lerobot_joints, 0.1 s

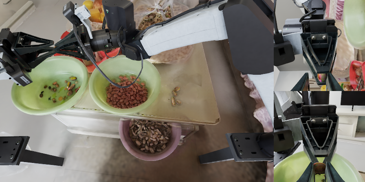R joints 58 139 101 36 -46 0, 239 187 180, -24 97 -2, 97 24 -2, 15. L joints -13 76 15 60 63 91, 234 211 186, 23 -97 -1, -1 1 -100, 22. Camera -68 -20 437, 53 -2 -85, -2 -100 1
{"right_j1.pos": 57.7, "right_j2.pos": 139.3, "right_j3.pos": 101.4, "right_j4.pos": 36.3, "right_j5.pos": -46.0, "right_j6.pos": 0.2, "right_grip.pos": 15, "left_j1.pos": -13.3, "left_j2.pos": 76.0, "left_j3.pos": 14.7, "left_j4.pos": 60.0, "left_j5.pos": 63.3, "left_j6.pos": 90.8, "left_grip.pos": 23}

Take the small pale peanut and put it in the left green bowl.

{"right_j1.pos": 57.7, "right_j2.pos": 139.1, "right_j3.pos": 101.3, "right_j4.pos": 36.2, "right_j5.pos": -46.0, "right_j6.pos": 0.1, "right_grip.pos": 13, "left_j1.pos": -13.4, "left_j2.pos": 75.8, "left_j3.pos": 14.5, "left_j4.pos": 59.9, "left_j5.pos": 63.2, "left_j6.pos": 90.6, "left_grip.pos": 16}
